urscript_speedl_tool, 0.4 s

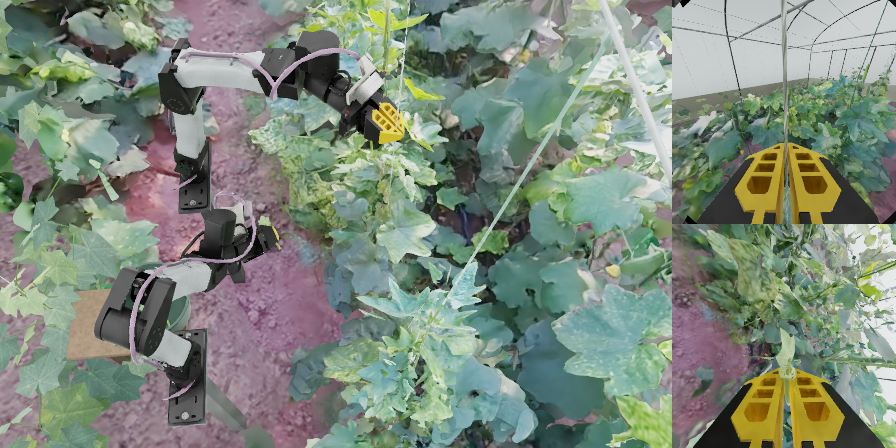R -168 1238 601, 61 56 56, 68 -73 -1, 4. L 92 822 593, 76 2 -64, -64 -1 -76, 3. Camera 2046, -1 89 45, 100 2 0

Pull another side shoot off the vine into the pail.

speedl(in_tool([0.004, -0.121, -0.072, 0.33, -0.09, 0.01]), a=5) # right
rq_move(255) # right
speedl(in_tool([0.000, 0.000, 0.000, 0.00, 0.00, 0.00]), a=5) # left
rq_move(255) # left
